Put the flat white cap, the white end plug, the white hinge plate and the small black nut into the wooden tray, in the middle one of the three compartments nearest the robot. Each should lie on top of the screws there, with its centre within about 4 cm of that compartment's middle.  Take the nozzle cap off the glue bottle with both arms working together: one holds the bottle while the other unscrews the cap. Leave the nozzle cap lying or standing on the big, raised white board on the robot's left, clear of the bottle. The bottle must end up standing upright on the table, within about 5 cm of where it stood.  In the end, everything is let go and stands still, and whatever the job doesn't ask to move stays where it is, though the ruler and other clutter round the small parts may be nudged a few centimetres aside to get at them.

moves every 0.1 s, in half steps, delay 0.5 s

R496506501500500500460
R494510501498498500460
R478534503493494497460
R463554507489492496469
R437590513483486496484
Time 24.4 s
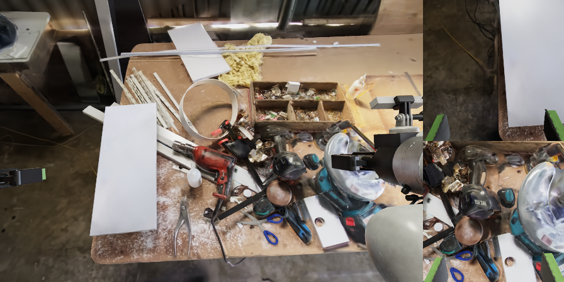C561 R582622308499587549600499505088e575579158 L401624300497589546600499507088e427578153

R419616521478482495494
R404640527474478494500
R394654529470478495500
R388660531468478495500
R388662531468480495500
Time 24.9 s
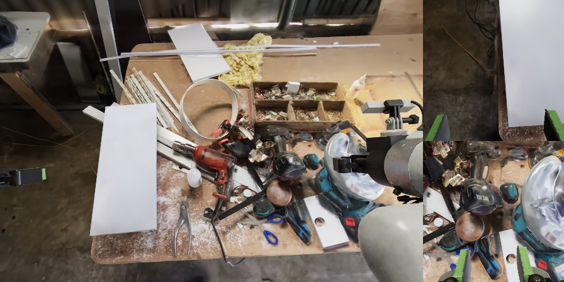C561 R580627308498589545600498508044e576578160 L401624300497589546600499507088e427578153

R388662531466480494500
R388664531466480494500
R389656533466480494500
R389650537468482495500
R404628535472486496500
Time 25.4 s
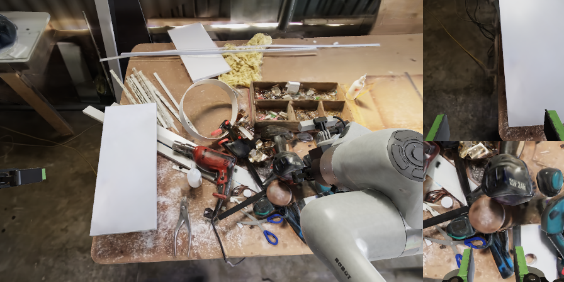C561 R562655311497596528597496525040e578564180 L401624300497589546600499507088e427578153

R416610534477490497500
R439574529485494499500
R456542523492498500500
R473516517
R482498510
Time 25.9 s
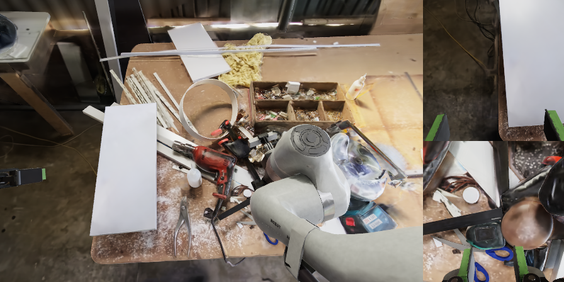C561 R546682313500600509592497539040e574553211 L401624300497589546600499507088e427578153

R487490505
R488490503
R488490503
R490492500
R492492500
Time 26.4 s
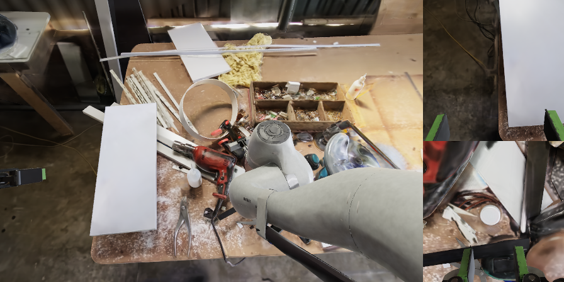C561 R538695316501600500590499545040e567553234 L401624300497589546600499507088e427578153

R496494499
R500496498
R501496498
R501496498
R501498498
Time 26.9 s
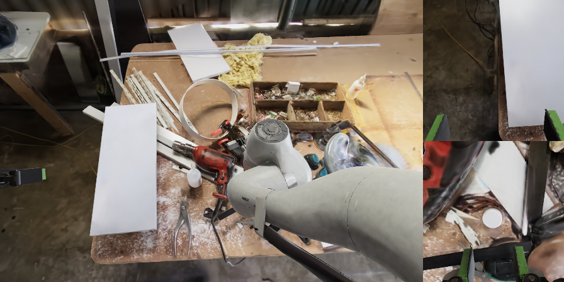C561 R536695317501600500590499544040e567553234 L401624300497589546600499507088e427578153

R503498497
R503500495
R503502495
R503502495
R503502495
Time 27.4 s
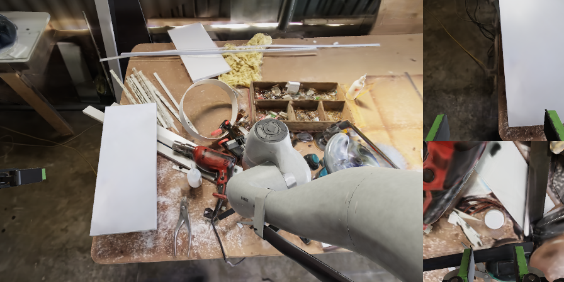C561 R536694317501600501590499543040e567553234 L401624300497589546600499507088e427578153

R503500495
hold
hold
hold
hold
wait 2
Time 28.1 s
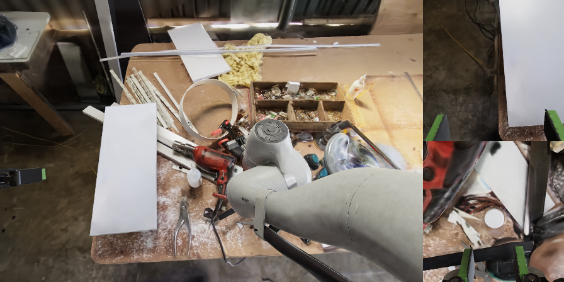C561 R536694317501600501590499543040e567553233 L401624300497589546600499507088e427578153

hold
R500508502
R500512502498496500500
R500536502498492500500
R499560504500488500500
R497580507500486500500
R496590511500488500500
R497588513500488500500
R497578515500490500500
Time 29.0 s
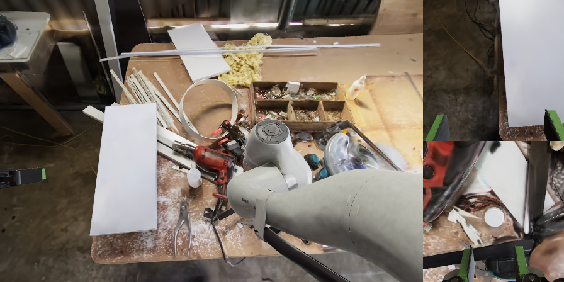C561 R536694316501600500590499543040e567553233 L401624300497589546600499507088e427578153

R500566516500490500500
R502554518501492498500
R503546520501492498500
R503538522501494498500
R501536522
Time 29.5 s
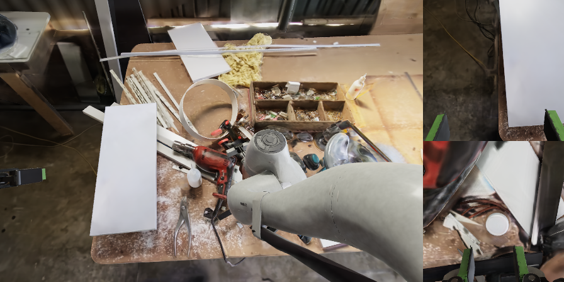C561 R536704315500600500589500546040e565555240 L401624300497589546600499507088e427578153

R501536522
R501538522
R501536522
R501534522
R501530522
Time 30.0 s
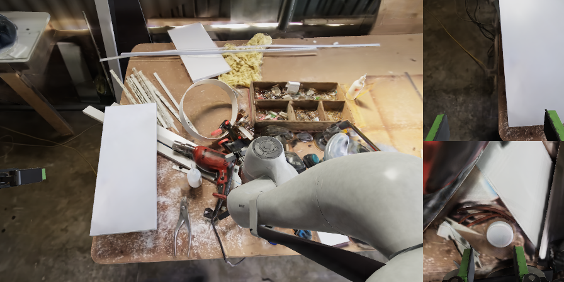C561 R536710314500600499588501547040e563557246 L401624300497589546600499507088e427578153

R501526520
R501522520
R499522521
R499520521
R501522520
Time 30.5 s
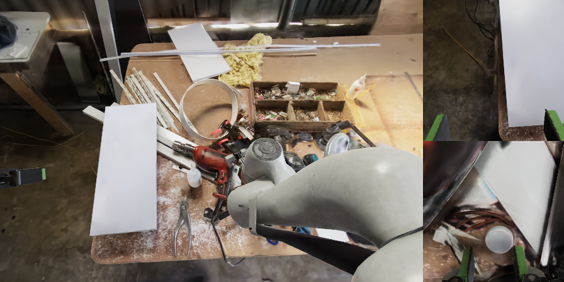C561 R536713314500600499588501548040e563558249 L401624300497589546600499507088e427578153

R500520516
R498518511
R497510507
R499502502
R498496500
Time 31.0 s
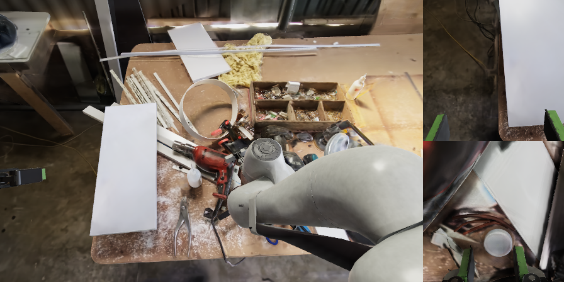C561 R536713315500600500587500549040e563558250 L401624300497589546600499507088e427578153

R499494496
R501496496
R501496496
R501496496
R501496496
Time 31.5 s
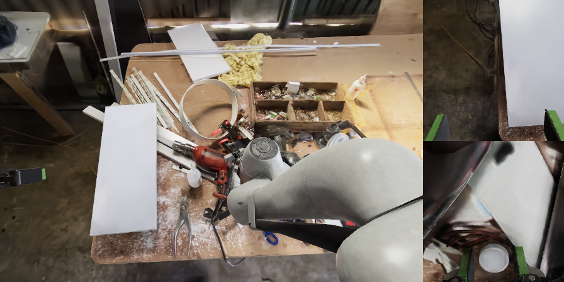C561 R536716317500600500587500549040e562560254 L401624300497589546600499507088e427578153

R501496496
R501496496
R503496495
R503496495500500500460
R503496495500500500460
R501496496500500500460
R501496496500500500473
R501496496500500500473
R501496498500500500473
R501496498
R500496500
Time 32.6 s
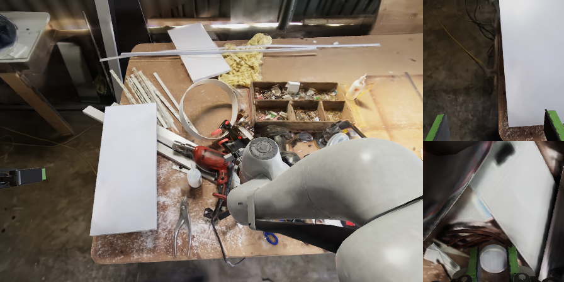C561 R536716317500600500587500549027e562560254 L401624300497589546600499507088e427578153

hold
hold
hold
hold
hold
hold
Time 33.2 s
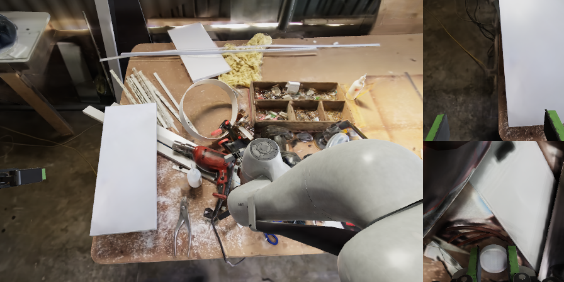C561 R536716317500600500587499549027e562560253 L401624300497589546600499507088e427578153

R500498500
R500496500
R500478500
R500462500
R500430502
R500404502
R507378513
R513362521501502504490
R531356544501504504490
R550358564501506504490
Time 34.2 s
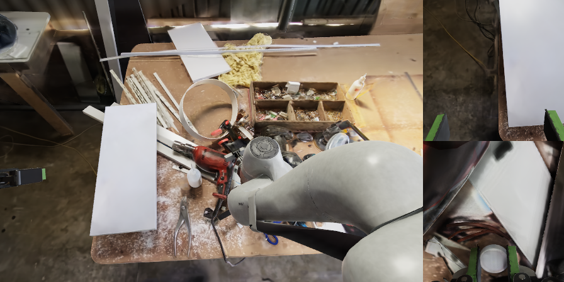C561 R536713317501600500587499549027e563559250 L401624300497589546600499507088e427578153

R570376588499508504490
R583394606497510505490
R591426624497512505490
R596452635495514505490
R603484646495516503490
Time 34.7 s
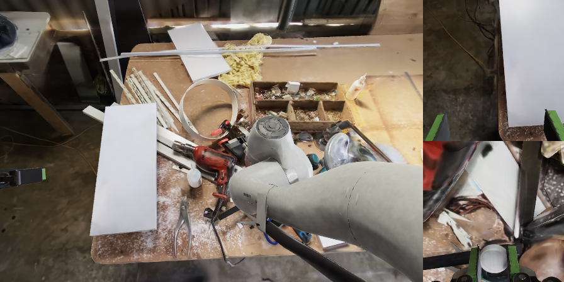C561 R539692320502600500589498546027e568553234 L401624300497589546600499507088e427578153

R605510656493516504490
R606536662492516502490
R605554666492514502490
R603570665493514504490
R602582663493514504490
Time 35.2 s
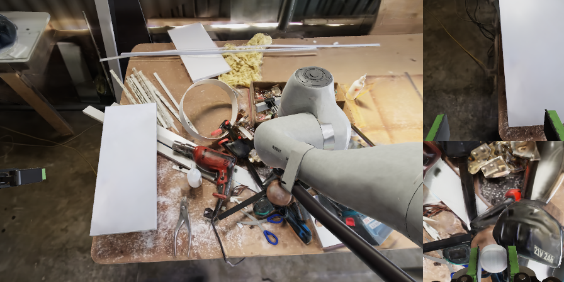C561 R557671337502600502593498536027e572553231 L401624300497589546600499507088e427578153

R602590661493514506490
R602594659493514506490
R592600647495512505490
R583604634495510505490
R560610605497506505490
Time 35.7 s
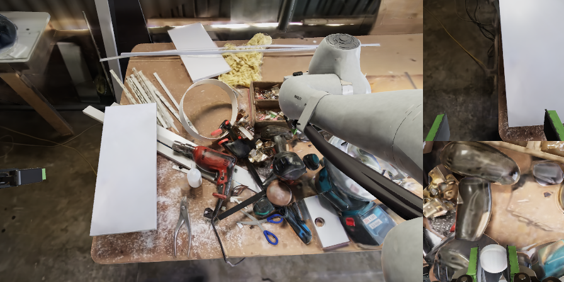C561 R580674363503600500597497522027e573560254 L401624300497589546600499507088e427578153

R540612583497502505490
R522606557497498505490
R509600539499496506490
R503584530501496506490
R502574524503496505490
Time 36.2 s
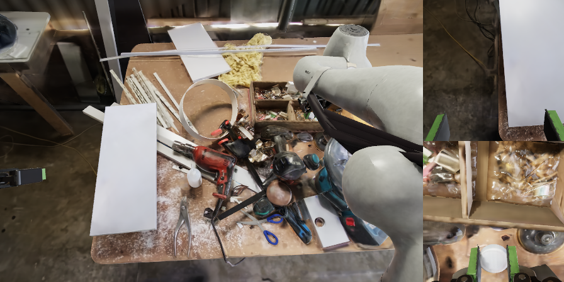C561 R596686383503600498599497512027e576574275 L401624300497589546600499507088e427578153

R501560522503496505490
R501550522504496507490
R501542520504496507490
R501538520504496507490
R501534520501496506490
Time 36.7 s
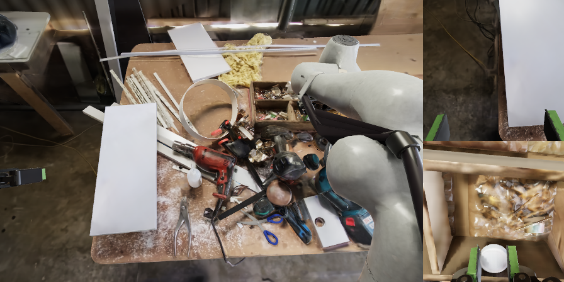C561 R600701388504600495599497510027e578585285 L401624300497589546600499507088e427578153

R501534520501496506490
R501534520501496506490
R500534518501496506490
R502532516501496506490
R503524514
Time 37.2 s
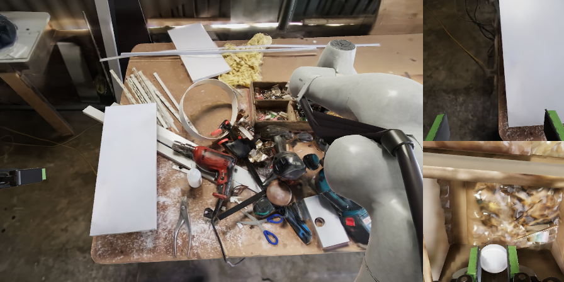C561 R600704389504600496599497510027e578587286 L401624300497589546600499507088e427578153

R500512510
R497500507
R496492501
R497490497
R499494494
R498494492
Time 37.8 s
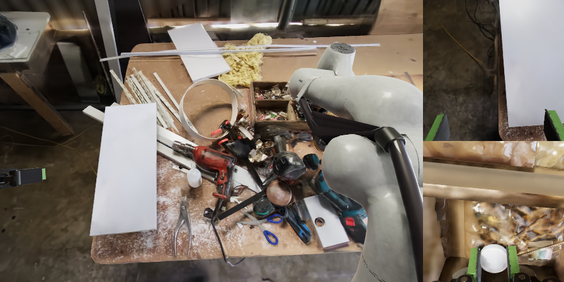C561 R600708391501600496599499512027e579590288 L401624300497589546600499507088e427578153

R498496492
R498496492
R498496492
R498496492
R498496492
R498498492
R498498492
R499500494
R499500496
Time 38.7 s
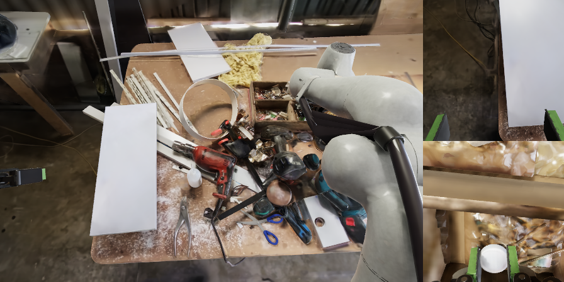C561 R600708392501600497599500512027e579591289 L401624300497589546600499507088e427578153

hold
hold
hold
hold
R500500502500500500514
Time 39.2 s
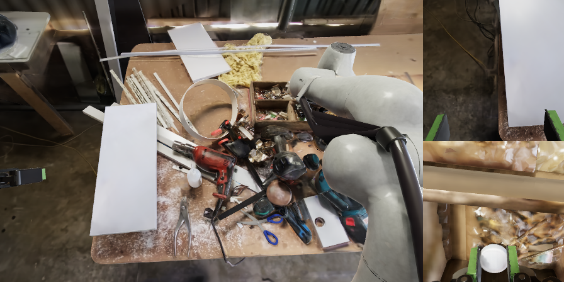C561 R600708391501600496599500512027e579590288 L401624300497589546600499507088e427578153

R500500502500500500507
R500500502500500500507
hold
hold
hold
hold
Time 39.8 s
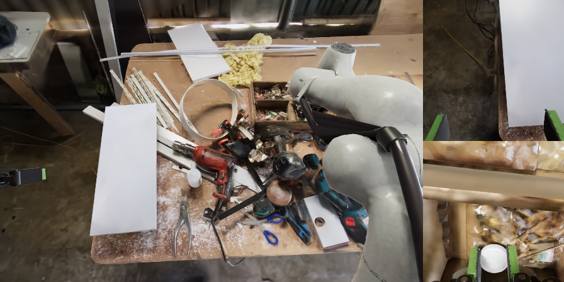C561 R600708391500600496599500512032e579590288 L401624300497589546600499507088e427578153

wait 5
R500496502
R500492502
R500470500
R500448500
R491418488500496498500
R482396477498494499500
R457390451495484497500
R439392424492478494500
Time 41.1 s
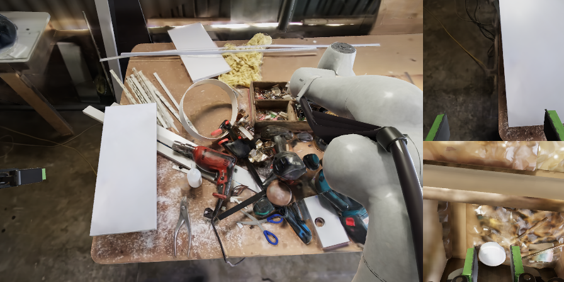C561 R600708391500600496599500512034e579589288 L401624300497589546600499507088e427578153

R415406393491470490500
R400418372489464488500
R390432356489460488500
R388442348489458488500
R389460344489456488500
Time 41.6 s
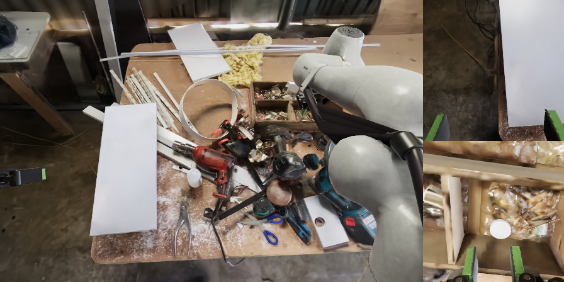C561 R596692390499600496599501516034e578582282 L401624300497589546600499507088e427578153

R391474343489454488500
R391492345491454488500
R392504349491454488500
R395518354491454490500
R397530360493454489500
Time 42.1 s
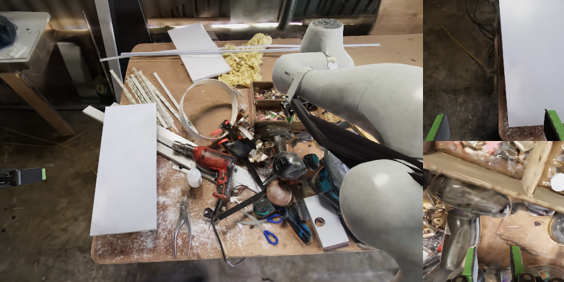C561 R574678371505599490593499537034e571567266 L401624300497589546600499507088e427578153

R403546369493456489500
R405560377495456489500
R407570386498458490500
R411574394498462492500
R426564415500468492500
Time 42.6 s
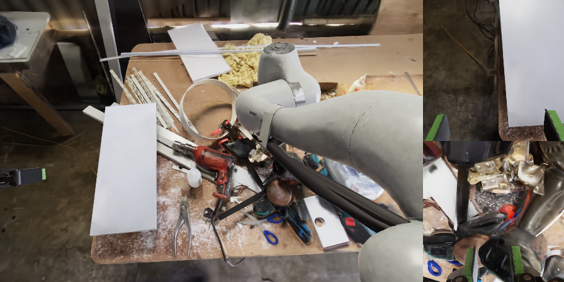C561 R549677343513598484578500562034e566558250 L401624300497589546600499507088e427578153

R441556434501476494500
R463540464503484493500
R478530485505492495500
R492520502507498496500
R498516511507500496500
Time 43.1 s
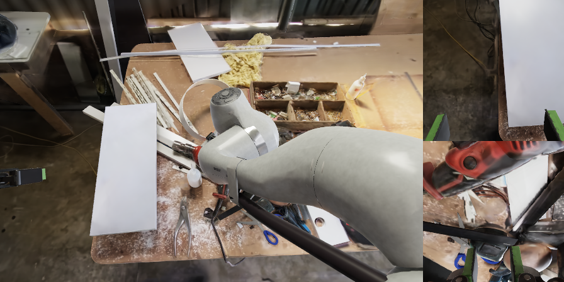C561 R529688319521596482558502581034e562557245 L401624300497589546600499507088e427578153

R501512512507502496500
R501512512507502496500
R500512510507502496500
R500512510507502496500
R500510508
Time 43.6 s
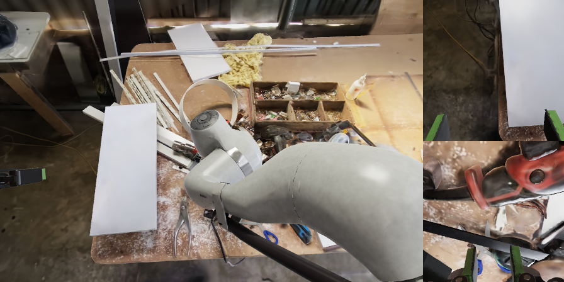C561 R522693310524595482550503587034e559557244 L401624300497589546600499507088e427578153

R497508505
R497504503
hold
hold
hold
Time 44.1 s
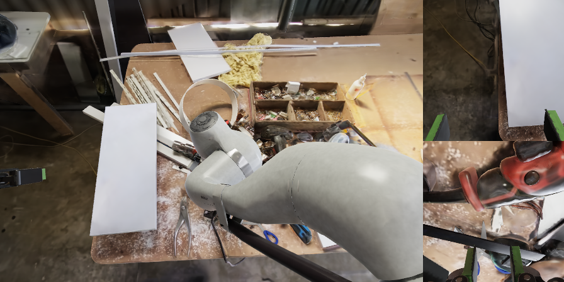C561 R522694311525595485550501587034e559557244 L401624300497589546600499507088e427578153

hold
hold
hold
hold
hold
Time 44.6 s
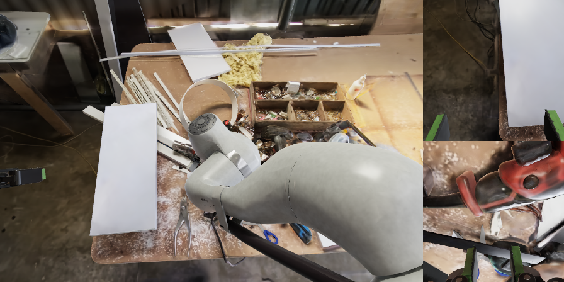C561 R522695312526596486550500586034e558557245 L401624300497589546600499507088e427578153

R502502500500500502500
R506510499
R513532495502500508500
R522554491503498514500
R529574485503498514500
R535578481500498510500
R533570484499496506500
R526558488499496504500
R520548491
R519538493
R519532495
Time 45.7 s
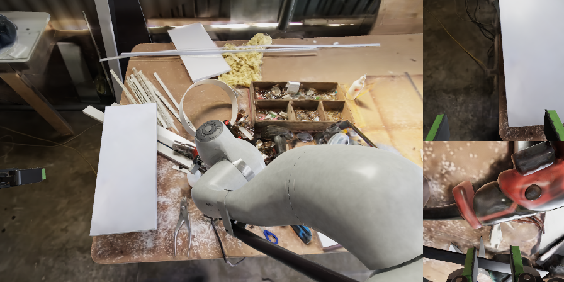C561 R522701311521597488551499586034e558558247 L401624300497589546600499507088e427578153

R519526495
R518524496
R518524496
R518524496
R518522496
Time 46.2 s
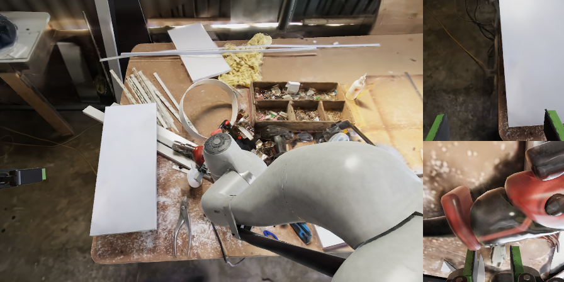C561 R525711309519597489549500587034e557560251 L401624300497589546600499507088e427578153

R517518494
R515516494
R517512494
R517510494
R517510494
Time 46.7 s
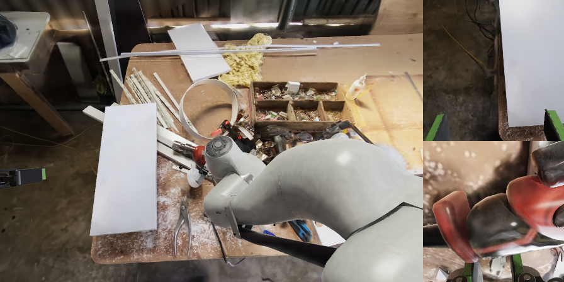C561 R526714309519598489549501587034e557561253 L401624300497589546600499507088e427578153

R515508494
R515508494
R515508494
R511506495
R507504496
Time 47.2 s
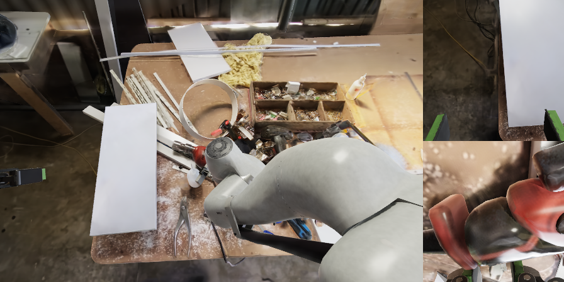C561 R526715309519598489549501587034e556562254 L401624300497589546600499507088e427578153

R503502497
hold
hold
hold
hold
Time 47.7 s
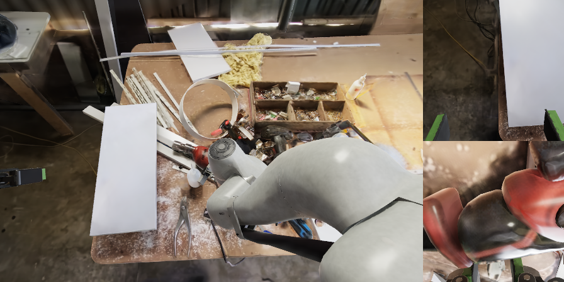C561 R527716309519598489549501587034e557562255 L401624300497589546600499507088e427578153

hold
R498500500500500500466
R498500500500500500466
R498500500500500500467
R498500499498500500482
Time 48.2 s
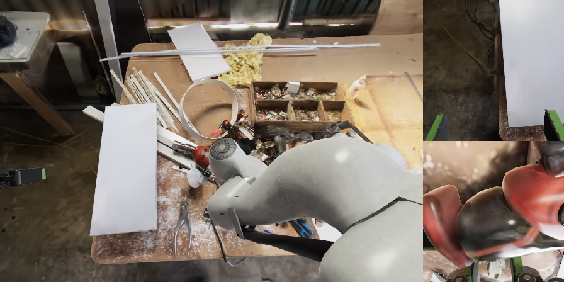C561 R528716308519598489549501587034e557562255 L401624300497589546600499507088e427578153

R498500499498500500483
R498500499498500500483
R498500499498500500483
hold
hold
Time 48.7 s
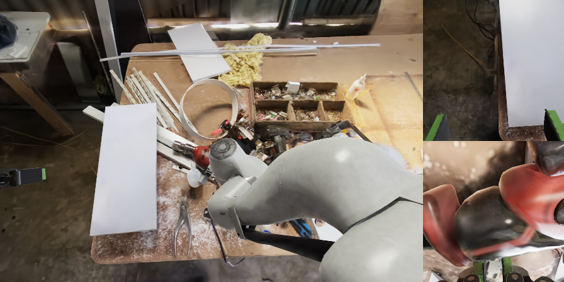C561 R528716309519598489549500587017e557562255 L401624300497589546600499507088e427578153

hold
hold
hold
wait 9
R499498502
R499494504
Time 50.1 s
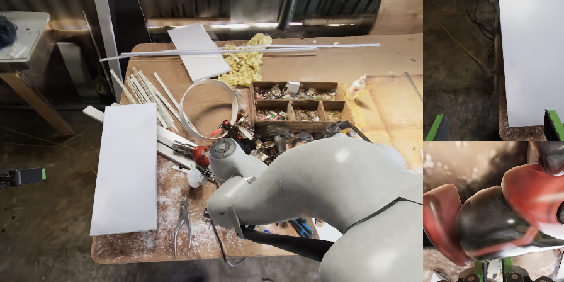C561 R528716308519597488550501587017e557562255 L401624300497589546600499507088e427578153

R499490506502496500490
R504484516502488500490
R508480525502482500490
R517476537502472500490
R525472545502466500490
R526460547503466497490
R525446545505470497490
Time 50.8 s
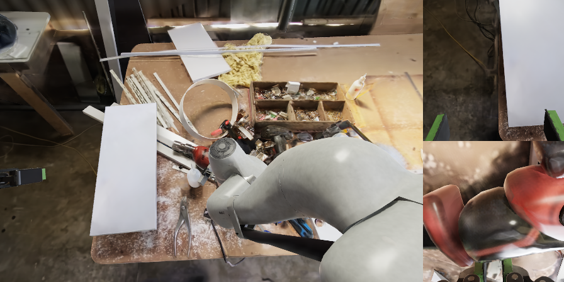C561 R527716308519597488548502587017e557562255 L401624300497589546600499507088e427578153

R519420539507478496490
R516394533507484496490
R526366539507488496490
R533348545507492496490
R556342561506494499490
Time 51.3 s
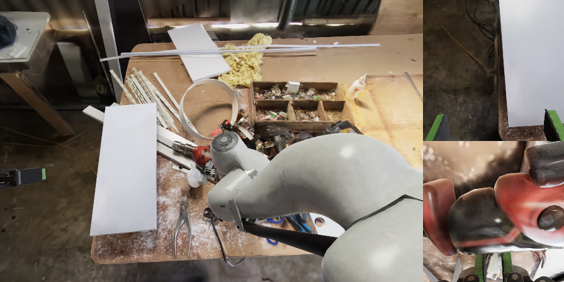C561 R529713314519598489532505595017e558561254 L401624300497589546600499507088e427578153

R573344573506496499490
R593364589506496499490
R605384603506496501490
R616416614504494501490
R621438621504494499490
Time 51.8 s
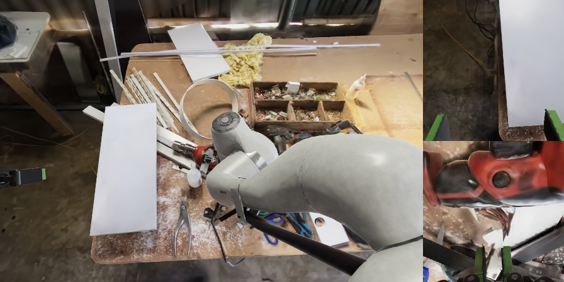C561 R531698321521597491524504597017e561558248 L401624300497589546600499507088e427578153

R623464629501494498490
R625482637501494498490
R625504643501492496490
R627518646501492494490
R628532648501492494490
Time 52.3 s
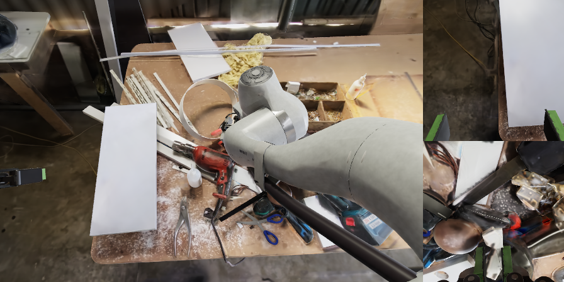C561 R548677339520598494520502598017e566556243 L401624300497589546600499507088e427578153

R626542649503492493490
R626548649503492493490
R626550651504492493490
R619554644504492493490
R609556637505492495490
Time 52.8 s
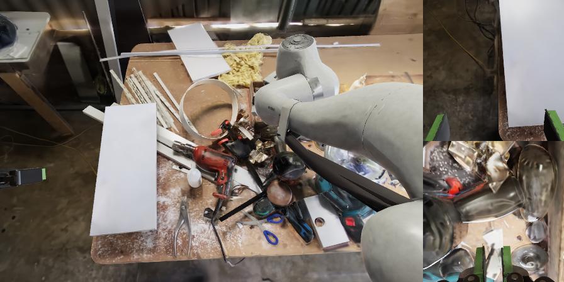C561 R571676361519598495516503599017e570561257 L401624300497589546600499507088e427578153

R587560613505494495490
R567560591505496495490
R540556564505498495490
R523550546505498495490
R512534532505498495490
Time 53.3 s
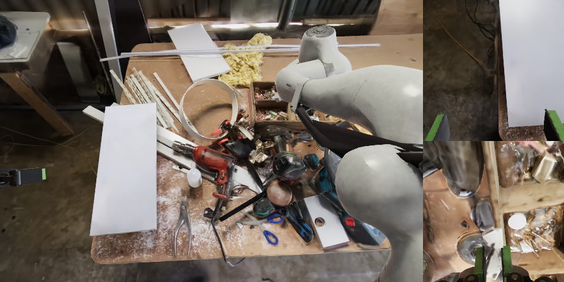C561 R593688384519598495511503599017e575576277 L401624300497589546600499507088e427578153

R508522525507498494490
R509508522507498494490
R511498520507498494490
R510496516505500495490
R510496516505500495490
